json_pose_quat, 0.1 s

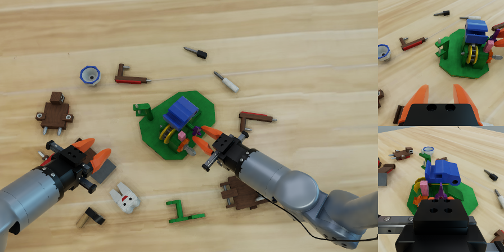R 330 -38 72, 64 62 -46, 70 -72 0, 21. L 302 163 137, 59 -47 -66, -61 -79 0, 31. Camera 138 1 756, 30 -2 -95, -8 -100 0
{"right": {"position": [0.330, -0.038, 0.072], "rotation": [0.194, -0.793, -0.321, -0.480], "gripper": 0.021}, "left": {"position": [0.302, 0.163, 0.137], "rotation": [0.136, 0.861, -0.295, 0.392], "gripper": 0.031}}

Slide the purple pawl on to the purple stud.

{"right": {"position": [0.334, -0.034, 0.072], "rotation": [0.195, -0.793, -0.321, -0.480], "gripper": 0.009}, "left": {"gripper": 0.032}}
